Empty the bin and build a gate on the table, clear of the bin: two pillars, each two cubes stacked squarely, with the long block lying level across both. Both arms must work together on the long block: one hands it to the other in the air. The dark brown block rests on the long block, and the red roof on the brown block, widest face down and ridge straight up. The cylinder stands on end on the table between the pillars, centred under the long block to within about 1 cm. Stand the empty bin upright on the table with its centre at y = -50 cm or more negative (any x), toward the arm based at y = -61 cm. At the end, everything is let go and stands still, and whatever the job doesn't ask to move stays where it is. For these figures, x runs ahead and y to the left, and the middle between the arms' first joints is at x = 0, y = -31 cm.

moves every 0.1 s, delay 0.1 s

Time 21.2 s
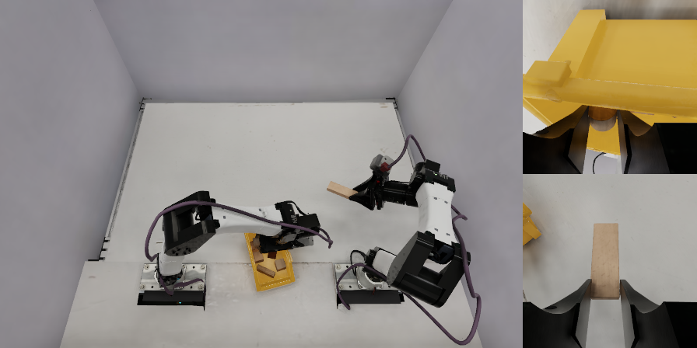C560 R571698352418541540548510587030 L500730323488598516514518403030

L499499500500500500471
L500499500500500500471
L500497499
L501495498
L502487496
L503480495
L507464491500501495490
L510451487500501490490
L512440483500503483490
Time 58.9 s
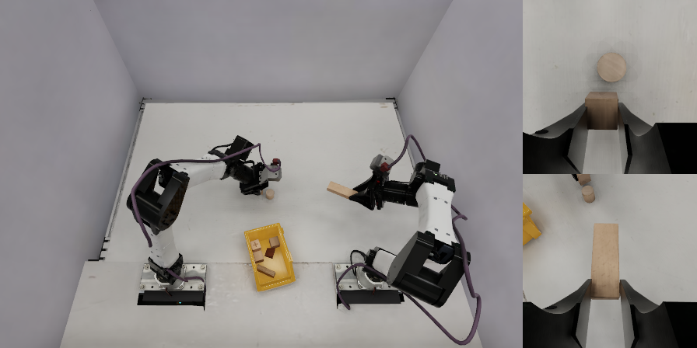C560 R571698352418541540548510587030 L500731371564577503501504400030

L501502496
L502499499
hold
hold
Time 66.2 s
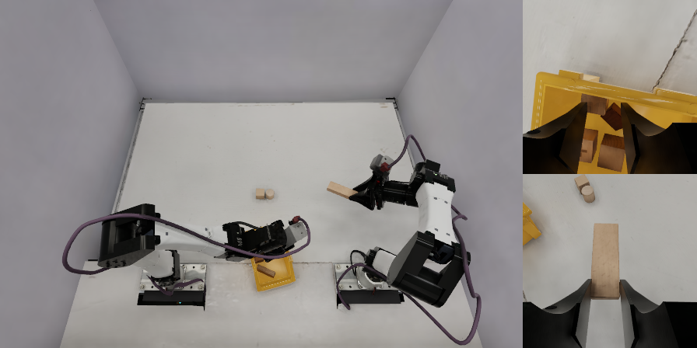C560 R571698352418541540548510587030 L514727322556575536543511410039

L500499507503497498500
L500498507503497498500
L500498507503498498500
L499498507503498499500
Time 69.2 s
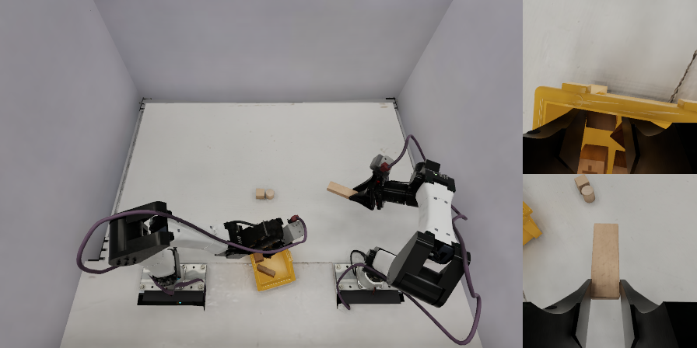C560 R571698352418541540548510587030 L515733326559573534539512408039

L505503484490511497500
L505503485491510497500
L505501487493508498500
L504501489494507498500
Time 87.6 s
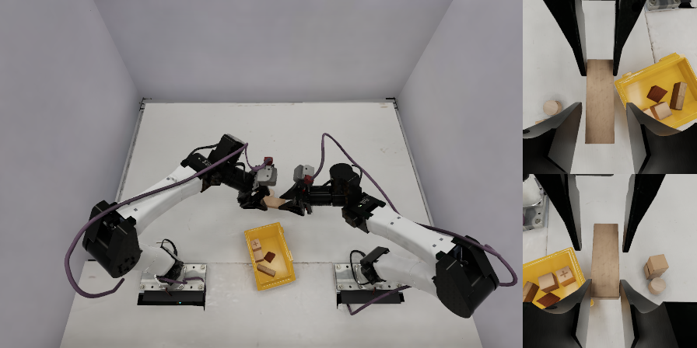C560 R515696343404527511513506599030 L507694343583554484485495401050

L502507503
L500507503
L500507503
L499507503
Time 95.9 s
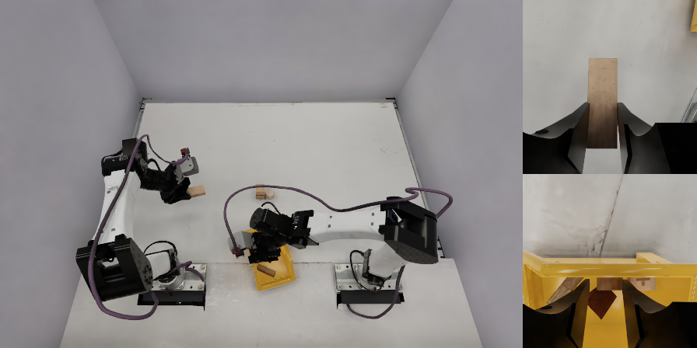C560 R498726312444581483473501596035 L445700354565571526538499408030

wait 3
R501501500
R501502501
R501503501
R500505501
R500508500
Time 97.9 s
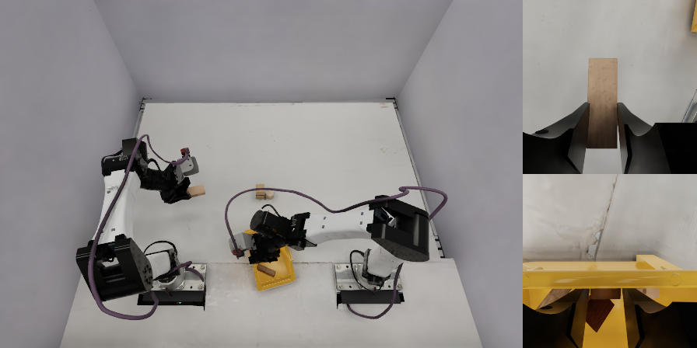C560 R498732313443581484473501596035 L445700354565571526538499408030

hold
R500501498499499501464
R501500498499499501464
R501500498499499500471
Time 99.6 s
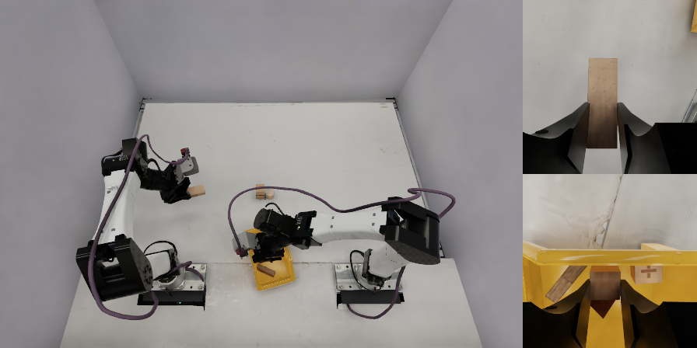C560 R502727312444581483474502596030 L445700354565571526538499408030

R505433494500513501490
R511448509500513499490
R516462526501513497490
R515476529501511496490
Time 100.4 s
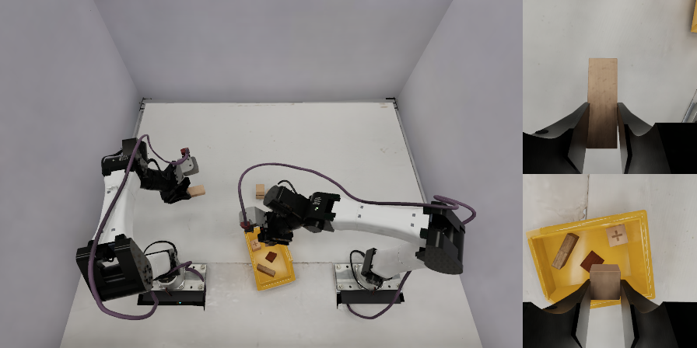C560 R508709321443582492492504600030 L445700354565571526538499408030

R502490532502500502490
R503496532
R504498539501499501490
R505499547502501501490
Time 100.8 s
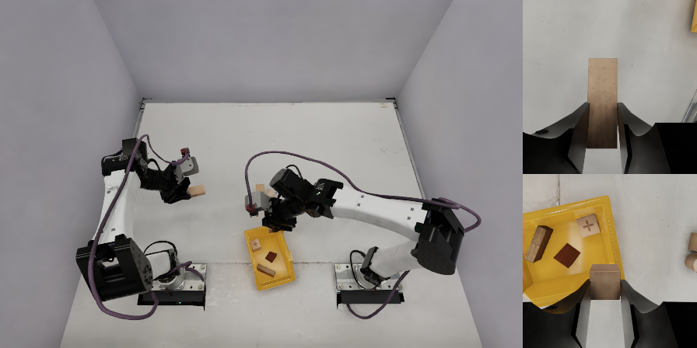C560 R510709332442582494495503600030 L445700354565571526538499408030

R505499546
R504499543502499502490
R503502543502499502490
R502505543502499502490
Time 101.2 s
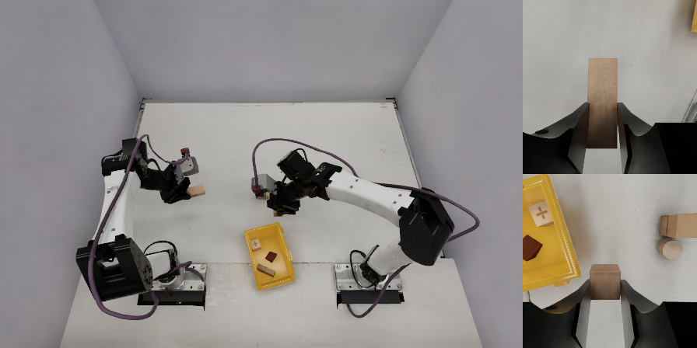C560 R514713346443582497500504600030 L445700354565571526538499408030

R503507544502499502490
R498501532503498503490
R496502533504498504490
R494502532505498505490
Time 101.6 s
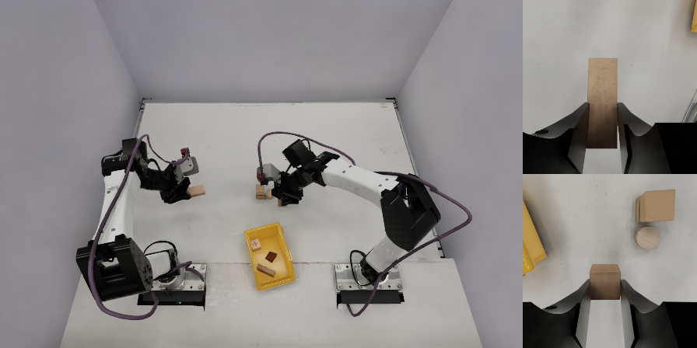C560 R519719357445583497503506600030 L445700354565571526538499408030

R493504535504499505490
R494502530504499504490
R493501525504499504490
R490500519505498504490
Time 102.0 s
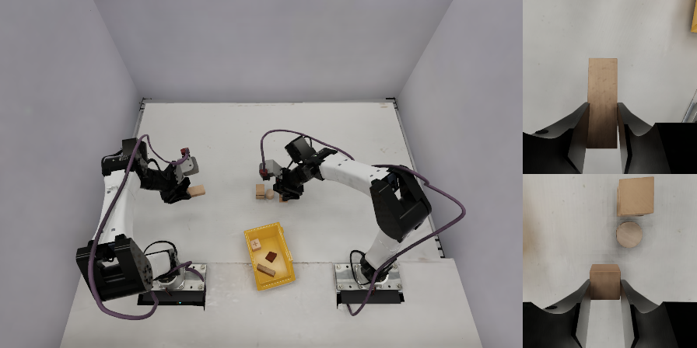C560 R520724363445583497503506600030 L445700354565571526538499408030

R488501517504498504490
R490503516504499504490
R491502514503499503490
R492499512503499503490
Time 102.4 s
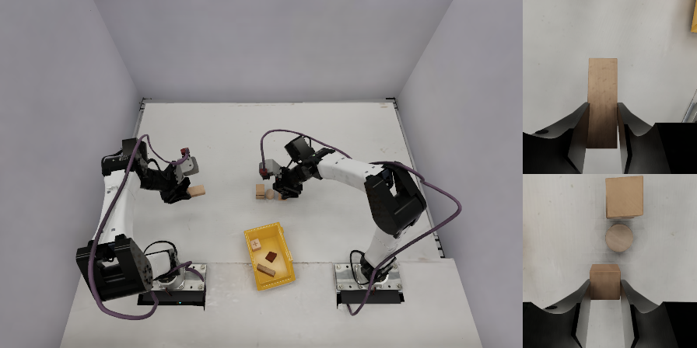C560 R519727366444583498502504600030 L445700354565571526538499408030

R493500510502499503490
R494502509502499502490
R494503509
R495503508
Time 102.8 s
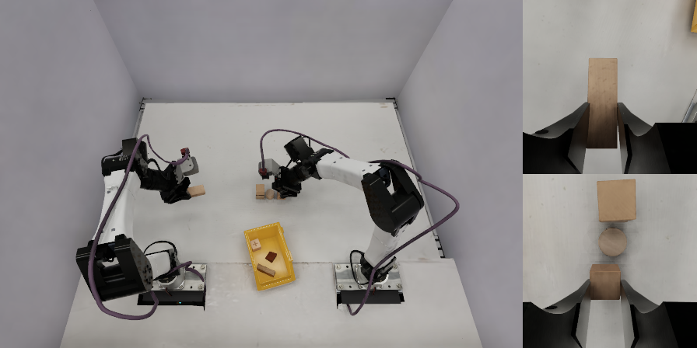C560 R518729367443582499502503600030 L445700354565571526538499408030

R496501506
R496499505
R496498505
R497498504
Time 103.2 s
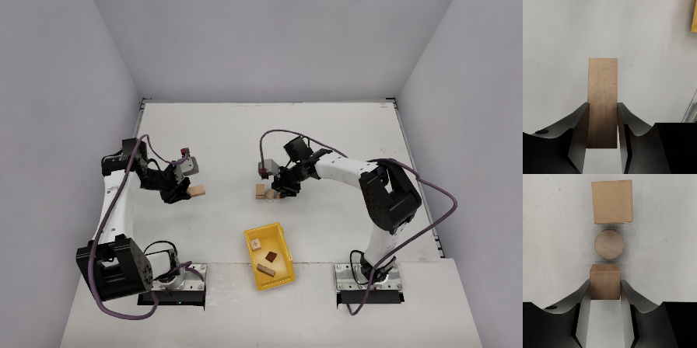C560 R518730368443582499502502600030 L445700354565571526538499408030

R497498503
R497498503
R497498503
R497497503
R497497503
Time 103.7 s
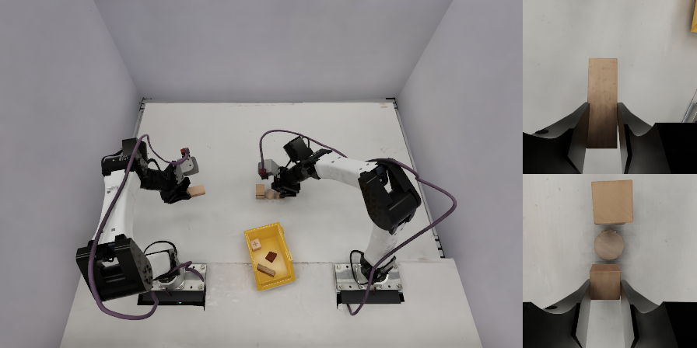C560 R518730368443582499501502600030 L445700354565571526538499408030

R497495504
R497495504
R498496504
R499498502
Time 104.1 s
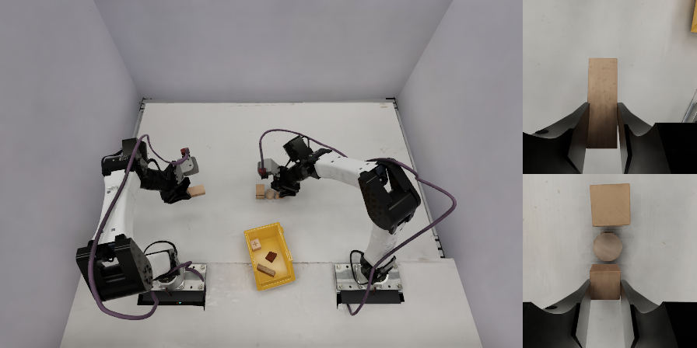C560 R517730369442581499501502600030 L445700354565571526538499408030

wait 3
R500502499
R499503498
R499505498501500499490
R499507498
R500509499
R502511498
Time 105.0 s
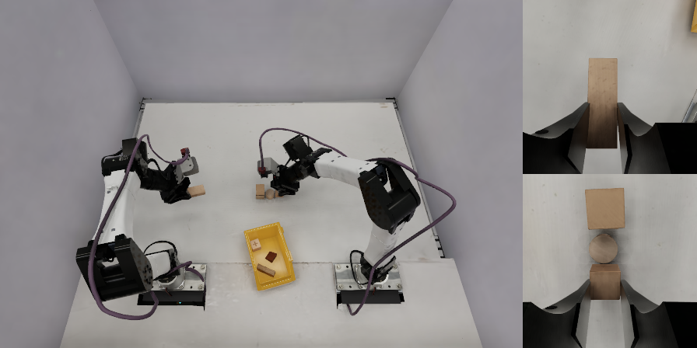C560 R517729370441581500501501600030 L445700354565571526538499408030

R503513497
R504513495
R504512494
R505512493
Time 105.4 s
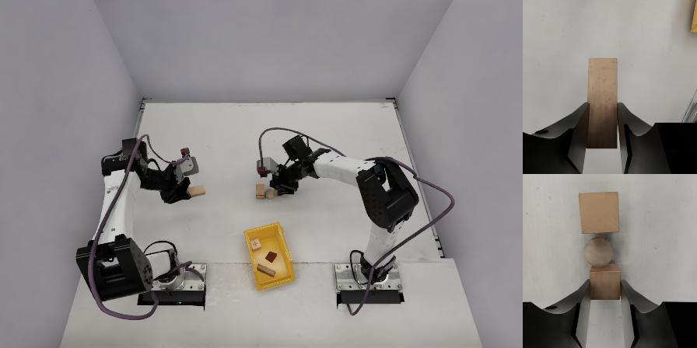C560 R516730371441580501501499600030 L445700354565571526538499408030

R505511493499501497490
R505511493499501497490
R506510493498501497490
R506511492498501497490
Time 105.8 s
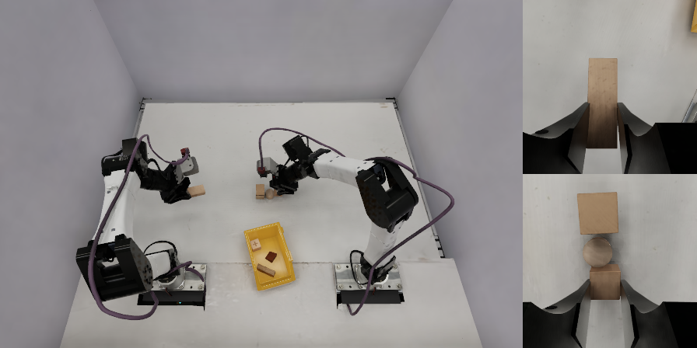C560 R516731371440580502501499600030 L445700354565571526538499408030

R505509493498501497490
R504506495
R501502499
hold
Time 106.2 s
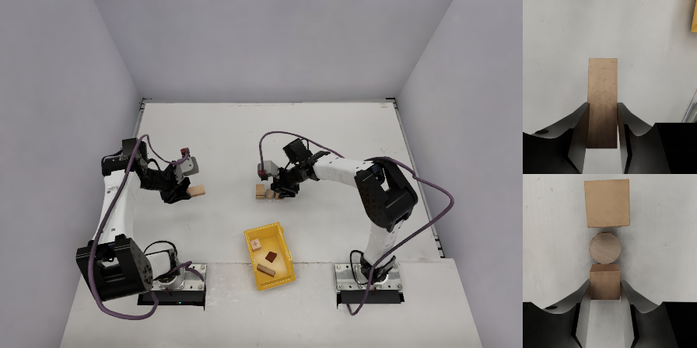C560 R517733369442581500501501600030 L445700354565571526538499408030

hold
hold
hold
R500499500500500500521
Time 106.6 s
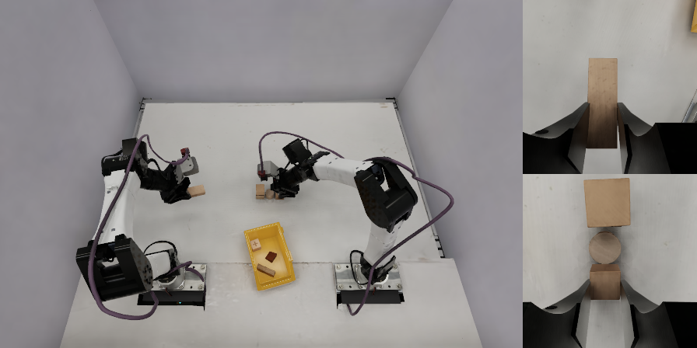C560 R517733369443582501502501600030 L445700354565571526538499408030

R500499500500500500521
R500499500500500500520
hold
hold
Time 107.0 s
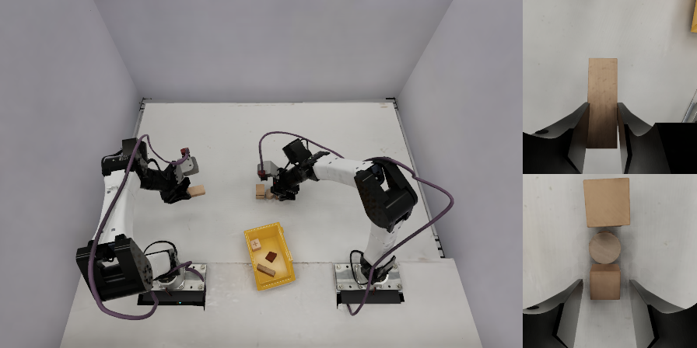C560 R517733369443582501502501600050 L445700354565571526538499408030

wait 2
R500496500
R500493500
R500485500
R500478500
R498465497
R496452497502499502500
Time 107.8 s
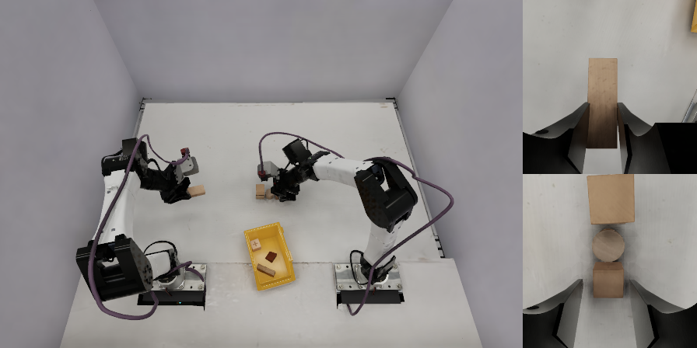C560 R518733368444583499502503600050 L445700354565571526538499408030

R490444481505498503488
R487443465507496504488
R486453454507496503491
R489467450505496502500
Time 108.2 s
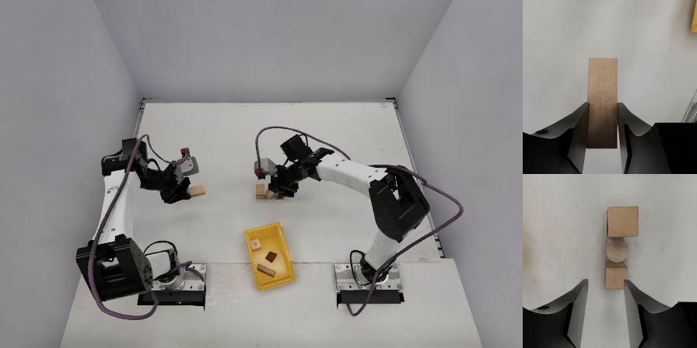C560 R514719363441581502498497600038 L445700354565571526538499408030

R495480453503499500500
R500491470
R499491471503501500500
R495489470504501501500
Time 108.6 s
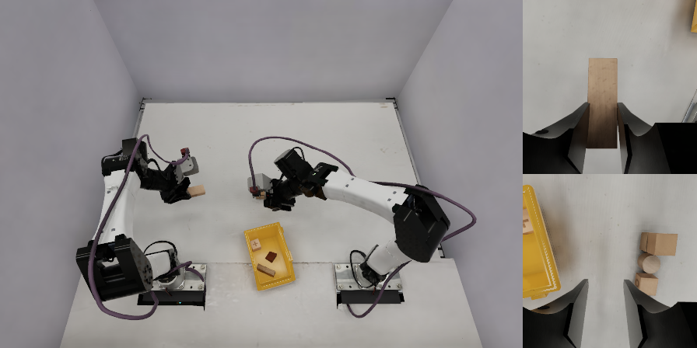C560 R510713349440580501493493599038 L445700354565571526538499408030

R493488462506499502500
R491486472506500503500
R490486475506501504500
R490489475507502504500
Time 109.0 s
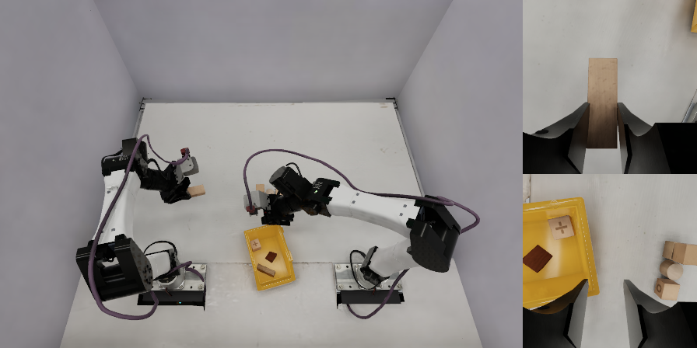C560 R508711337440580501488490599038 L445700354565571526538499408030

R488491467507501504500
R490491474506500504500
R488492478506501506500
R487496479507502506500
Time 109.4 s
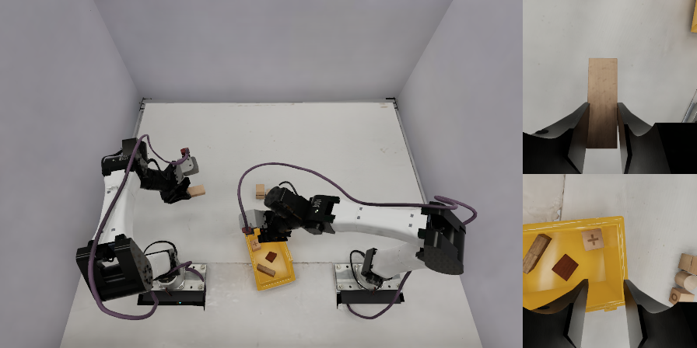C560 R505710325439579501484486598038 L445700354565571526538499408030

R487499473507502505500
R483507477506501506500
R482513491506503506500
R486511504505505506500
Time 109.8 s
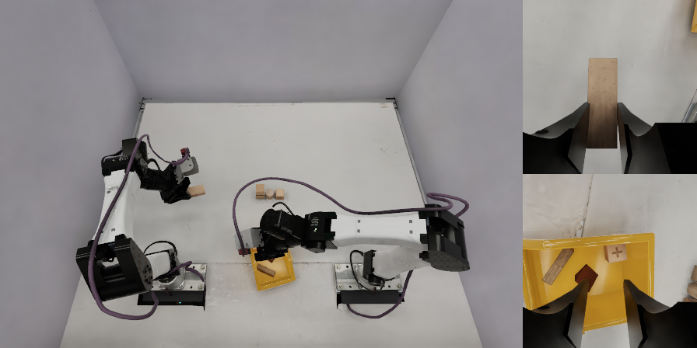C560 R502713315438579503481482596038 L445700354565571526538499408030

R487514510504504505500
R487514511503503505500
R487514512502503505500
R489513513502503504500
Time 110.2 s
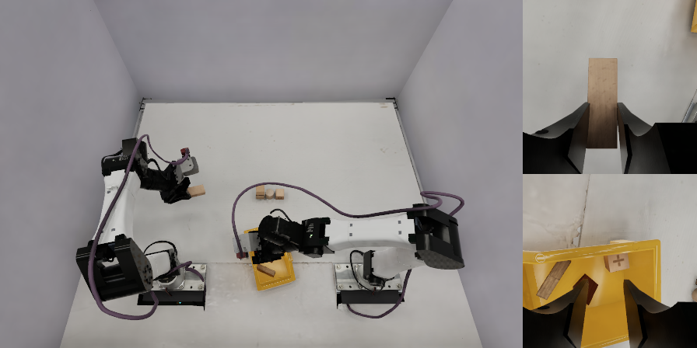C560 R500719315437578505483479596038 L445700354565571526538499408030

R490509512502502504500
R491505511502502504500
R492504511502502504500
R493505510502501503500
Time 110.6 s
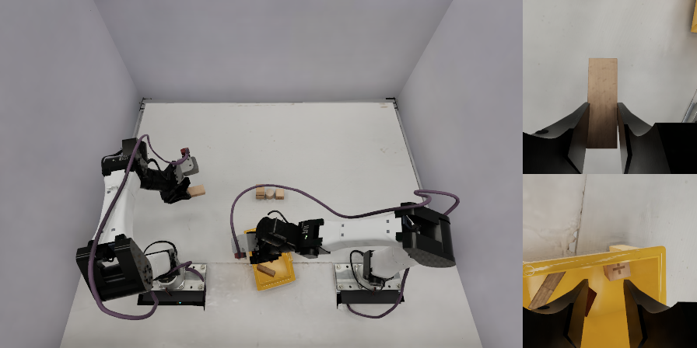C560 R498723316437577506484479596038 L445700354565571526538499408030

R494507510502501503500
R494508509
R495506508
R495503508
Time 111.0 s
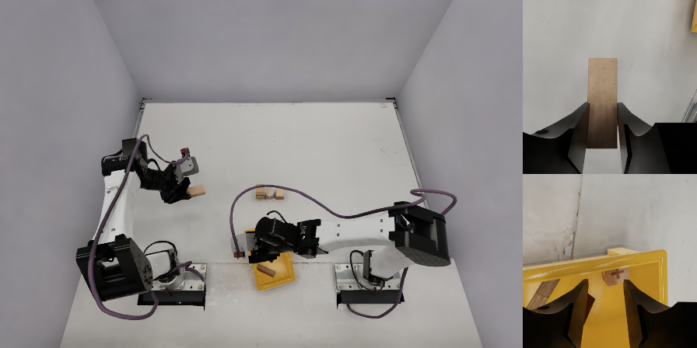C560 R498725317436577507485479597038 L445700354565571526538499408030

R496499507
R496498507
R497499506
R498499506
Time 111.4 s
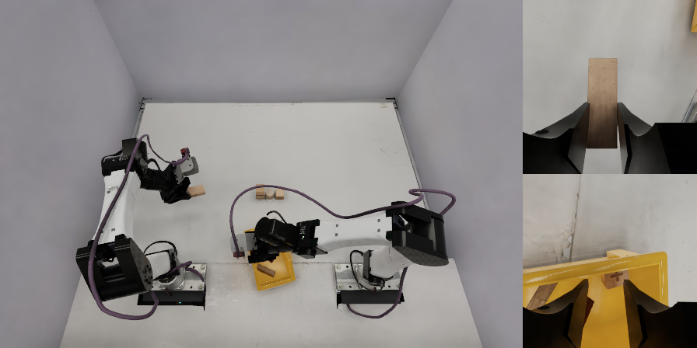C560 R497726317436576507485479597038 L445700354565571526538499408030

R498500506
R499500504
R499500502
hold
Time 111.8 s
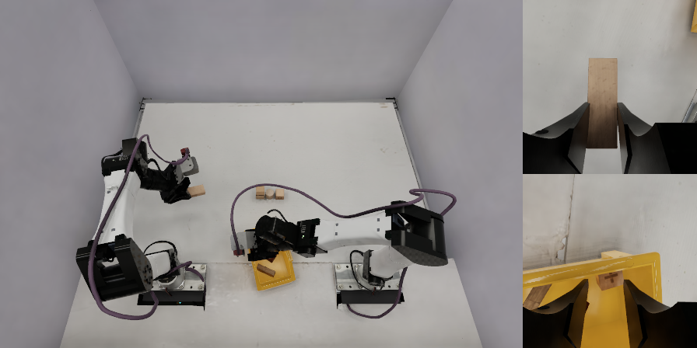C560 R496725319435575508486478596038 L445700354565571526538499408030

hold
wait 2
R500501499501498499500
R499501499503496499500
R498503499504495499500
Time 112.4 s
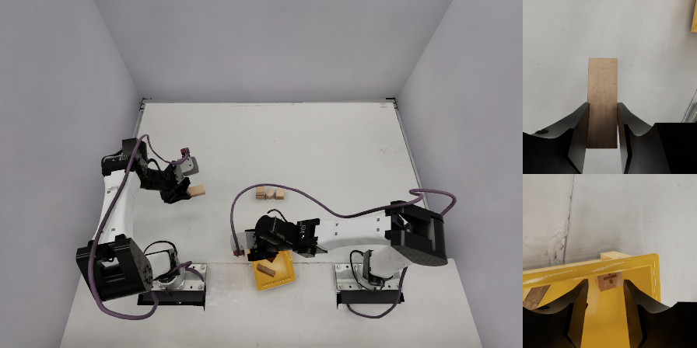C560 R496726319435575508485477596038 L445700354565571526538499408030

R497503501505494500500
R497504502504496500500
R498505503503497500500
R498507504
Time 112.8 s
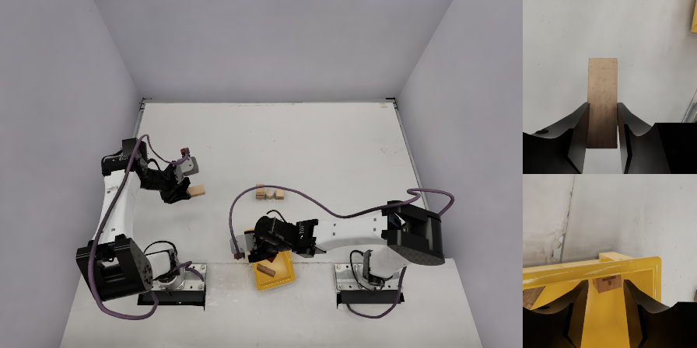C560 R496727320435576508481473594038 L445700354565571526538499408030

R498509504
R498512504
R497513505
R497509505
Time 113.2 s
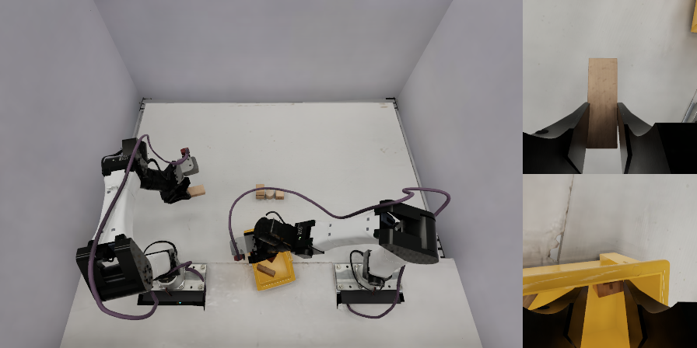C560 R496730321436576508479472594038 L445700354565571526538499408030

R499509503
R502509500
R504509498
R506509495495499497500
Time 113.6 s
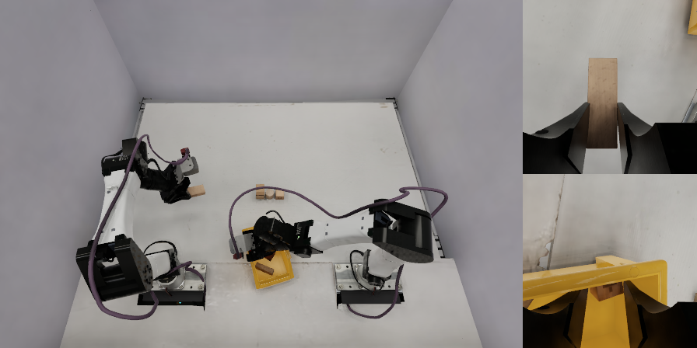C560 R494731322433573510480470593038 L445700354565571526538499408030

R508508493493497496500
R510508489487494494500
R511508485484492492500
R512508484484492491500
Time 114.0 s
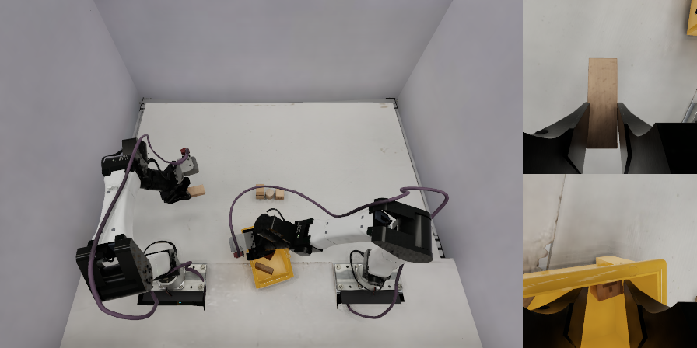C560 R493731323432573506479472594038 L445700354565571526538499408030

R513508481483491490500
R514509478481490489500
R515509478481490488500
R515509476481490489500
